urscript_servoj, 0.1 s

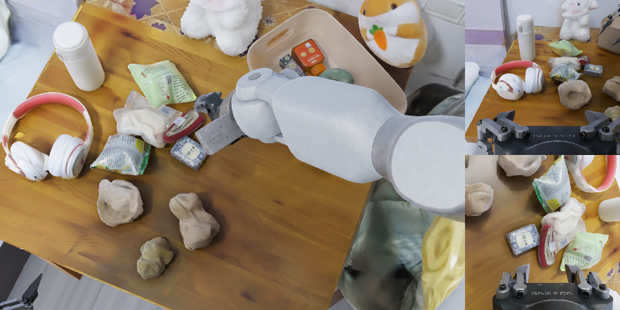R joints -139 -88 65 76 48 -2 -19, 592 59 129, 29 37 -88, 70 55 46, 53. L joints 128 -72 -75 -136 -28 31 30, 302 347 188, 79 -20 -58, -24 -97 0, 102. Camera 148 -17 1156, 35 2 -94, 5 -100 0
servoj([-2.4324, -1.5378, 1.1320, 1.3341, 0.8334, -0.0277, -0.3349]) # right
rq_move(123) # right
servoj([2.2409, -1.2616, -1.3075, -2.3796, -0.4960, 0.5463, 0.5290]) # left
rq_move(0) # left

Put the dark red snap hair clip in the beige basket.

servoj([-2.4923, -1.5303, 1.1775, 1.2901, 0.7680, -0.0421, -0.3515]) # right
rq_move(120) # right
